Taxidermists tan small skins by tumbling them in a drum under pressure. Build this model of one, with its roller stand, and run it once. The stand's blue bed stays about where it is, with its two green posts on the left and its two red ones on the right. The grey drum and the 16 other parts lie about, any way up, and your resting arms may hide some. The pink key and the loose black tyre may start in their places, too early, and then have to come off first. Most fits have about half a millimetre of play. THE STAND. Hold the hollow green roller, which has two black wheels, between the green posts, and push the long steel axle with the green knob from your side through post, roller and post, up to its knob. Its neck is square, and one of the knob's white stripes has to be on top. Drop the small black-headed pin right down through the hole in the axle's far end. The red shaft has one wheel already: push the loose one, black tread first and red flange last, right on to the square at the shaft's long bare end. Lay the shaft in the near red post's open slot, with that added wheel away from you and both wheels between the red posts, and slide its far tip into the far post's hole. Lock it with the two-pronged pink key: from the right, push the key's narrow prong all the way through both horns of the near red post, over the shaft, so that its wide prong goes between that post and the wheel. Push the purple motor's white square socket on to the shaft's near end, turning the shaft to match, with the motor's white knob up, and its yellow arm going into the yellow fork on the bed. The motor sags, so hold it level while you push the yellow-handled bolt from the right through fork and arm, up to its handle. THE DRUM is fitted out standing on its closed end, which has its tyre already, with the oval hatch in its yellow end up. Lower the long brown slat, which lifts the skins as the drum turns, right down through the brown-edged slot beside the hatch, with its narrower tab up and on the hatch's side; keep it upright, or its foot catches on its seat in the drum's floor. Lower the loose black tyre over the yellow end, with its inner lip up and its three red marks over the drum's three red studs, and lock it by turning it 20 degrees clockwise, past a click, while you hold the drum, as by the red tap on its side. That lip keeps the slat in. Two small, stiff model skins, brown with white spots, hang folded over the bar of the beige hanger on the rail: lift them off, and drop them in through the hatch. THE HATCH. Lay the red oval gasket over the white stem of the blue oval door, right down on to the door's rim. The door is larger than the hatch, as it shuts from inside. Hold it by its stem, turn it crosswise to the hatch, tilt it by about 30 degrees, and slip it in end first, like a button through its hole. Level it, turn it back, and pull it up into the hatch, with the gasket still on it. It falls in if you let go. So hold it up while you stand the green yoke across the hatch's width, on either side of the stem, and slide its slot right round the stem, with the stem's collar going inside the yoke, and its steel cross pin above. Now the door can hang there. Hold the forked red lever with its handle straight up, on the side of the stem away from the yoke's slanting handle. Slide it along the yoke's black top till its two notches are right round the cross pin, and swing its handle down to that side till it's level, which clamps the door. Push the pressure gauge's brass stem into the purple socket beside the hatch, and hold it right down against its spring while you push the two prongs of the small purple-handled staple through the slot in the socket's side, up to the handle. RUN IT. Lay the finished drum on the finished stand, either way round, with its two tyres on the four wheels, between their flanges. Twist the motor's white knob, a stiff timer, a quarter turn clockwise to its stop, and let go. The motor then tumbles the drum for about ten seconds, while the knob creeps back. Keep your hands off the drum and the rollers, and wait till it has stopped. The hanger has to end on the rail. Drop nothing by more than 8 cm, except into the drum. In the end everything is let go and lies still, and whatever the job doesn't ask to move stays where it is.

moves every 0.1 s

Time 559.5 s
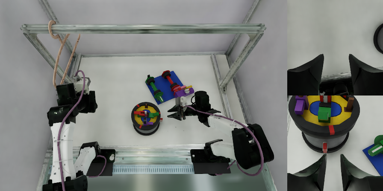C559 R525712352404526508506493600028 L427681353510573568599495491047

R498518484491499500500 L488476506509494503500
R502511488494500500500 L495478508510498503500
R503510490495500500500 L496478509510499502500
R504512488494500499500 L497477510510500502500
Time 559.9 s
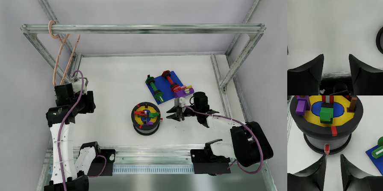C559 R524713351403525508506494600028 L426681352507573568600496494047

R504513487493500499500 L497478510510500502500
R504512488493500499500 L498479510510501502500
R502507492495500499500 L498485509508501502500
R501502496 L499490507506501501500
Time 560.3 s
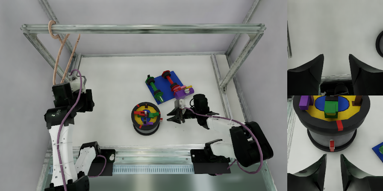C559 R525716349404526507506498600028 L425676353506569572600497495047

R501501498 L500494506503501501500
R501501498 L500497503
L501500502
L501502501
